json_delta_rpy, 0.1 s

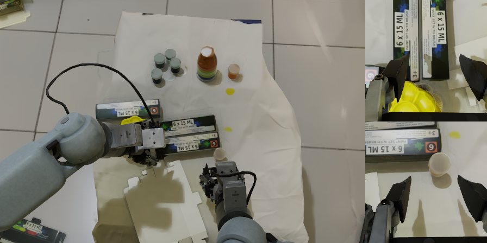R 512 -86 6, 75 13 -64, 16 -99 -1, 55. L 551 50 34, 33 -50 -80, -94 -15 -29, 59. Camera 125 -22 1113, 41 3 -91, 7 -100 0

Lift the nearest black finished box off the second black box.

{"right": {"position": {"x": 0.6, "y": -0.2, "z": -0.7}, "grip": 0.59}, "left": {"position": {"x": -0.2, "y": -1.0, "z": -2.0}, "rotation": {"roll": -0.1, "pitch": 0.1, "yaw": 0.1}, "grip": 0.62}}
